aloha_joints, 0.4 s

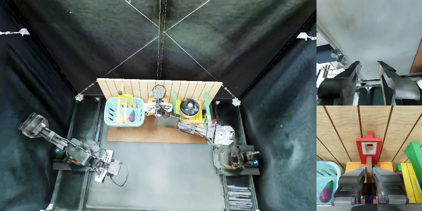R joints -14 25 -31 130 -83 -102, 278 3 277, 79 1 -61, 1 -100 0, 10. L joints -28 -34 40 8 55 -17, -103 215 203, -11 -48 -87, 97 -25 1, 27. Camera -216 12 1228, 44 -1 -90, 2 -100 2
[-0.490, -0.598, 0.691, 0.148, 0.962, -0.297, 0.43, -0.243, 0.442, -0.536, 2.263, -1.443, -1.779, 0.15]

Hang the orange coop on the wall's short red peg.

[-0.490, -0.598, 0.691, 0.148, 0.962, -0.297, 0.43, -0.262, 0.452, -0.552, 2.269, -1.434, -1.795, 0.00]
